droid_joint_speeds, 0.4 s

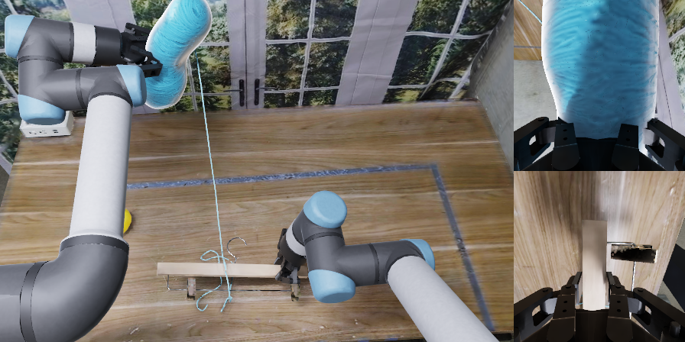R joints -178 -83 123 -130 -75 91, 447 -40 104, 0 26 -97, -100 -1 0, 27. L joints -180 -52 50 -115 -152 -114, 794 176 463, 22 -88 -41, 98 20 9, 40. Camera 42 46 1131, 55 -4 -83, -7 -100 0

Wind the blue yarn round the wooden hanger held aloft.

[-0.01, -0.01, -0.01, 0.02, 0.00, -0.01, 1.00, 0.01, -0.02, 0.16, -0.12, -0.01, 0.03, 1.00]
